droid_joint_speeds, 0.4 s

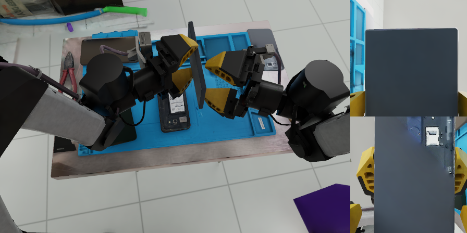R joints 25 113 34 78 -47 90, 323 -25 141, 31 95 0, -2 0 -100, 93. L joints -30 117 39 77 27 -91, 374 12 136, 56 -83 -2, 2 0 100, 80. Camera 66 31 556, 40 2 -92, 3 -100 -1

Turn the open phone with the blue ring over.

[0.00, 0.01, 0.00, 0.00, 0.00, 0.00, 0.00, 0.00, 0.00, 0.00, 0.00, 0.00, 0.00, 0.58]
